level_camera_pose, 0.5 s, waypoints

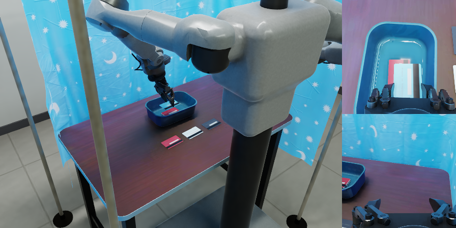R 379 644 1286, -63 58 51, 63 0 78, 89. L -9 768 1201, 27 94 22, 63 0 -78, 53. Camera 865, 0 57 82, 100 0 0
R595661572437558551563500578089 L498692550527594522563500422053

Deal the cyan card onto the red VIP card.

L500694517527594521562500422046
